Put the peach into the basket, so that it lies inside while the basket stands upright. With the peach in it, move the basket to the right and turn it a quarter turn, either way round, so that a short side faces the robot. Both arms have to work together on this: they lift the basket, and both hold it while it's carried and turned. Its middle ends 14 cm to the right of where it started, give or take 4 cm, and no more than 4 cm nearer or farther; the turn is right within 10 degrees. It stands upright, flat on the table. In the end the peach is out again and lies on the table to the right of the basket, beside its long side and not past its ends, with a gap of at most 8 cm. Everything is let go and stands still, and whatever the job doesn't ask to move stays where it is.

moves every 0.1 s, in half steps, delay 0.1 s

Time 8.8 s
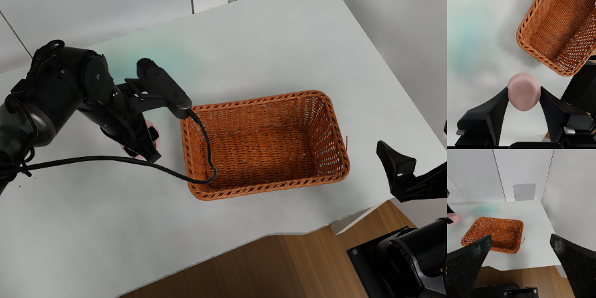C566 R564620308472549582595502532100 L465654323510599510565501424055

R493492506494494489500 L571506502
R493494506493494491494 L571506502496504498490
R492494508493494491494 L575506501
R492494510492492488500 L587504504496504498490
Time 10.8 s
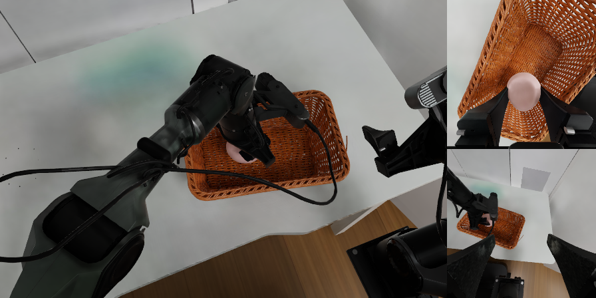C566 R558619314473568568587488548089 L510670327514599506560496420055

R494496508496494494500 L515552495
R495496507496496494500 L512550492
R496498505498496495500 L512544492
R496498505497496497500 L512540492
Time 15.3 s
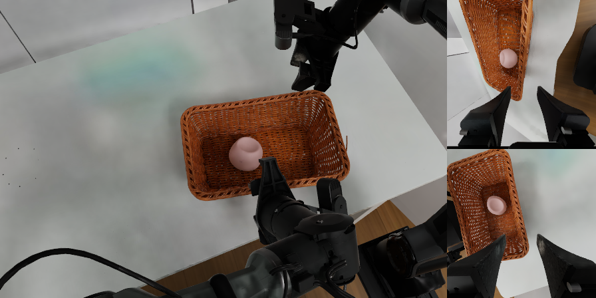C566 R533652352469595492503509600051 L513660297472584547518553417051

R490520498494488504500 L495496502
R493516497496490505500 L497498501
R493514497497490503500
R492512499497490503500
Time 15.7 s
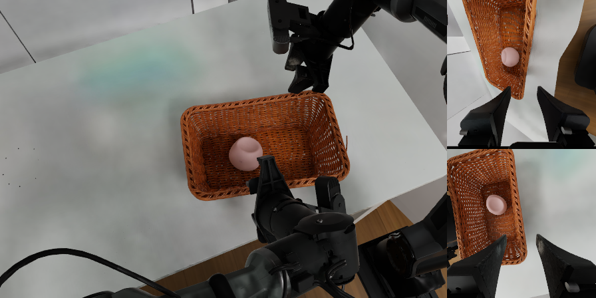C566 R531656353468594488496512599050 L513659297471583547518553417051

R492512499497492503500
R493510497497494503500
R494504493497496503500
R496500494
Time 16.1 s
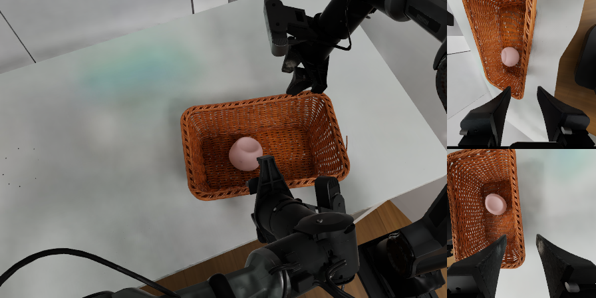C566 R530659353467593485492513599050 L512659297470583547518553417051

R498498495
R498496495
R499496493
R499496493
R498498495
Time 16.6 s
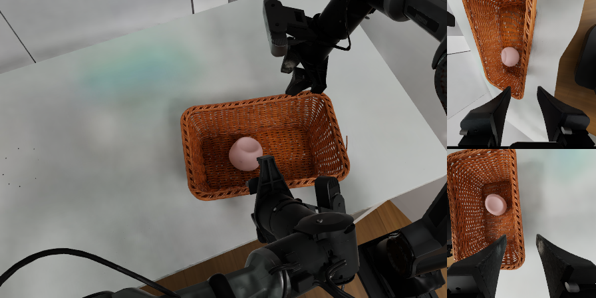C566 R530659353467593485492513599050 L512659297470583547518553417051

R500498496
hold
hold
hold
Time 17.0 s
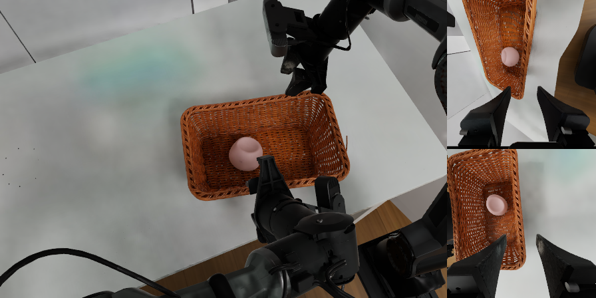C566 R530659353467593484491514599050 L512659297470583547518553417051

hold
R494526498498498499500 L494524515
R489554495496496498500 L489550530
R489554495 L490550528
R487564495498498499486 L489564530500500500486
R487560495500498500486 L489564526500500500486
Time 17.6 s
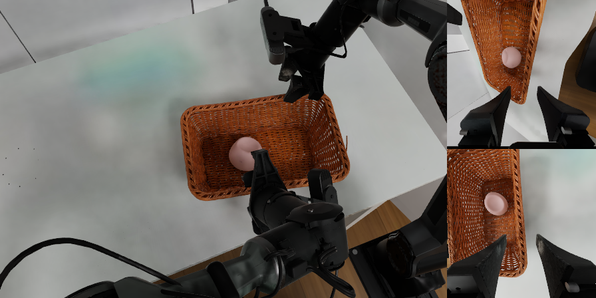C566 R530664352467593482490516598046 L511663302470583547520554418047

R487560495500498500492 L490562524498502499493
R491546496 L494550515
R492528499503500499463 L497532507497502501463
R496514500503500499464 L499520502499502502463
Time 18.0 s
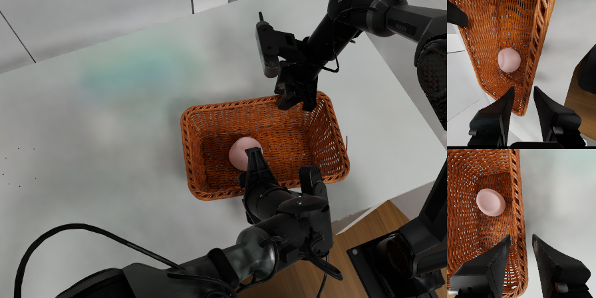C566 R528671351467592481490516598028 L509670305471583547520553418030

R496510500501500498479 L498516499499502502479
R496508498500500500486 L502510501500500500486
R496508498500500500486 L502510501500500500486
R497508497501500498486 L503510499500500500486
R497478497 L503480499
R498446495 L500450500
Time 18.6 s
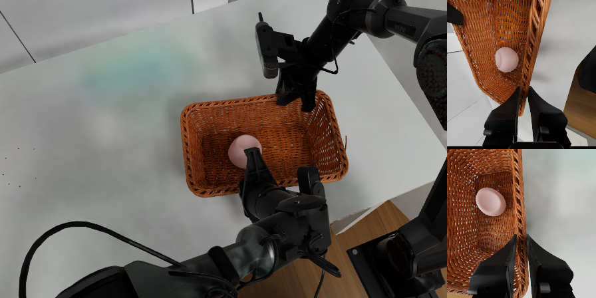C566 R528672351467593482490515598014 L509671305470583547519553417015

R498450495 L500452500
R501462498 L502458501
R504478500 L506462502503496493490
R506486500 L505466504504496491490
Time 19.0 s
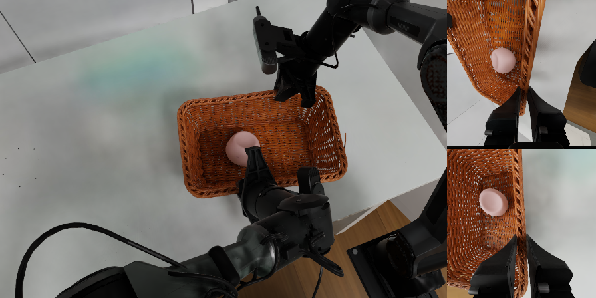C566 R527667351467593482489514598013 L508670305468583546516552416013

R506486500 L505468504504496491490
R506486500 L507468505506496492490
R504488502 L507472503505496493490
R502494501 L505478504505496493490
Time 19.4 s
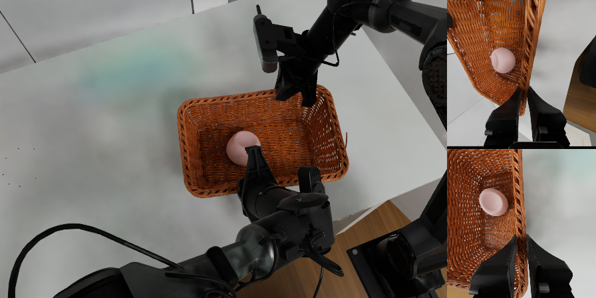C566 R527666351467593482489515598013 L508668304469583546516552416013

L505482504505496493490
R503502503 L507486505505496493490
R501504503 L505490504502496494490
R501504503 L504490506504496495490
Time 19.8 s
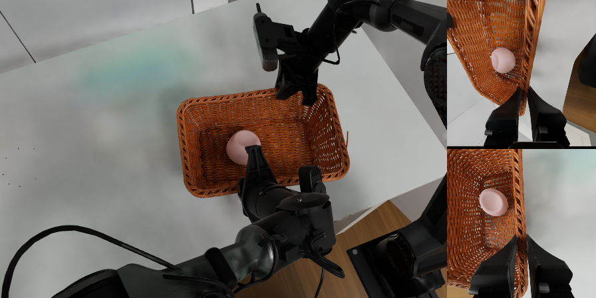C566 R527665350467593482488515598013 L508667304469583546516552416013

R501504503 L505490504504496495490
R501504503 L505492504502496494490
R501504503 L505492504502496494490
R502504501 L505492504
L505492504
L503494503
L502494505
L502494505
L500494504
L500496504
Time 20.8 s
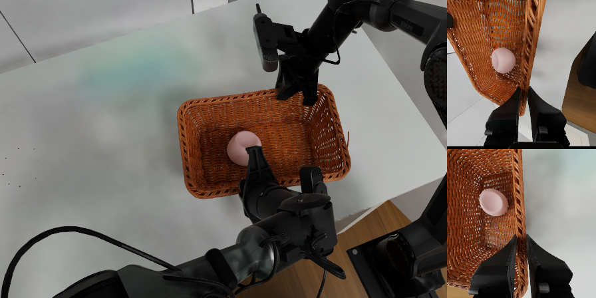C566 R527665350468593481488515598013 L509667304469584545517552416013

L500496504
L500496504
L500496504
L498496504
L498496504
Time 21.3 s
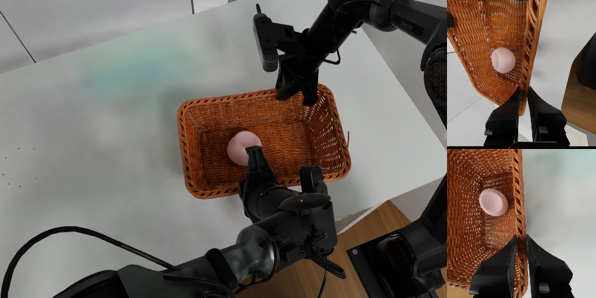C566 R527665350468593481488515598013 L509667304469584545518552416013

L498496504
L498496504
L498498504
L498498504
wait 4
R514500502498510499504 L499494508501510503504
R530496500498520499500 L499492513501518503500
R552494496496534498500 L500488522500530504500
R565494490496542498500 L498494525500542511500
R571494486494548498500 L498498532500550515504
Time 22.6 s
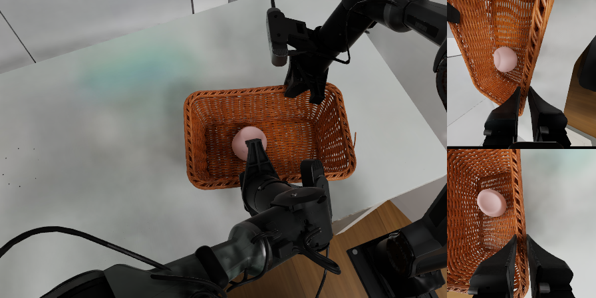C566 R532663351465593485500515599013 L509664306475584548515552416015

R572496483494550498500 L496500535500552515500
R570498477492550499500 L500502537499552517500
R568498472492548499500 L502506538501554518500
R568500468492548499500 L506508537501554518500
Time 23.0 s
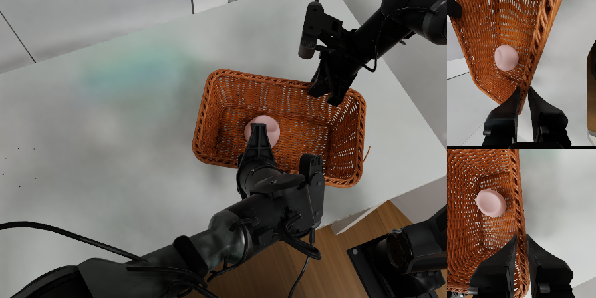C566 R544661350462592495527516595014 L510661313485583554496554416016

R565502464492548499500 L510510539501556518500
R562504461490548498500 L513512540499556517500
R559504457489546500500 L515514541499556517504
R558506455489546500500 L522516540499556517500
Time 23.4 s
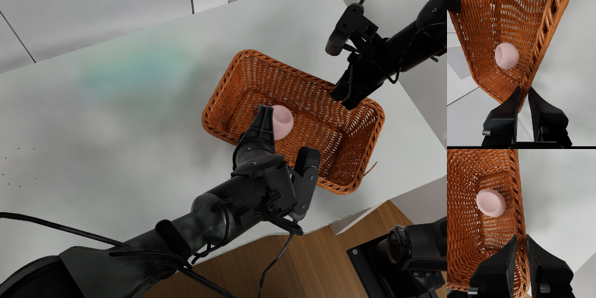C566 R553659347461592505553517583014 L510659321495581558475555421017

R556506454489544500500 L527518539500556515500
R554508453490544498500 L533526540498556514500
R552510454492544499500 L537532541498556514500
R548510453492544499500 L543534542499554513500
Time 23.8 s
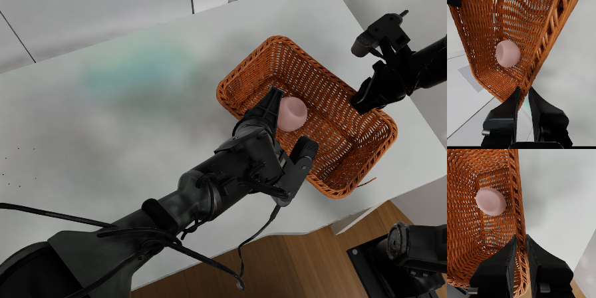C566 R562659342462592513573521565014 L513656330506580560455556431017

R545512454492544499500 L545538543499554513500
R543512455492544499500 L548540542500556511500
R539512453491544501500 L551542543500556511500
R537514453491544501500 L556544543501556509500
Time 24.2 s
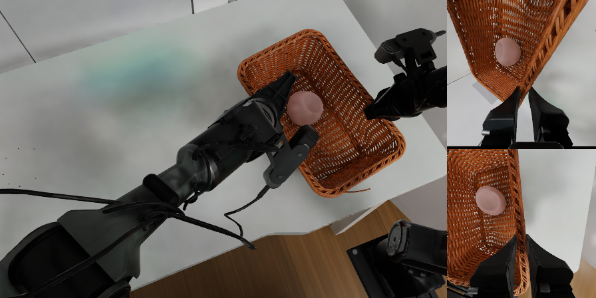C566 R568659337466592521588523542014 L518656339517579559438555444018

R533514453491544501500 L558546542501556509500
R524530458491536501500 L552562531499548508500
R517542464491526501500 L544576520498540506500
R511542470494516500500 L536578508498530504500
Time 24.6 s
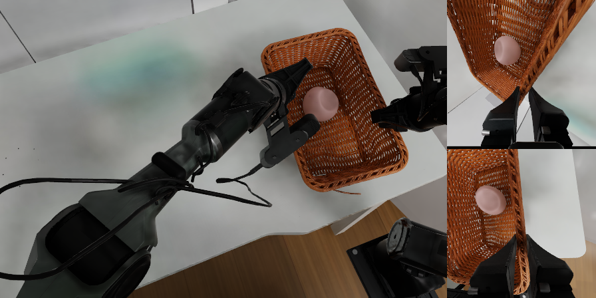C566 R573661333471592528595524519014 L524657346527579555426554459018

R506540476494508500506 L525576502498524504500
R502536484 L520572500498518504500
R503532488 L519570497499516502500
R502530490 L517568496499514502500
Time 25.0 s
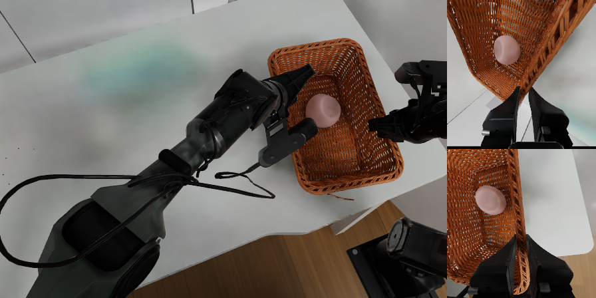C566 R574666331473592528596524513014 L526662348530580553423553463018

R501528487 L515566495499514502500
R499530487 L514566493499514502500
R499530487 L514566493499514502500
R499526487 L514564493499514502500
